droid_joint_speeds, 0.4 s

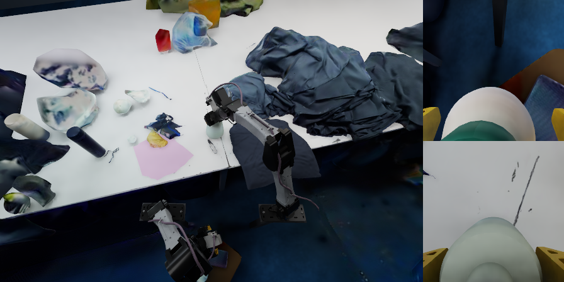R joints 35 124 112 -44 0 0, 454 38 147, 46 33 -83, 57 -82 0, 70. L joints -137 142 28 39 -35 -63, -111 47 -171, 23 -57 -79, -94 -35 -2, 90. Camera -122 35 905, 49 2 -87, 1 -100 -2

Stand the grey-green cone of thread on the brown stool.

[0.01, 0.01, 0.54, -0.54, 0.01, 0.00, 0.69, 0.01, -0.53, -0.08, -0.45, 0.01, 0.02, 0.04]
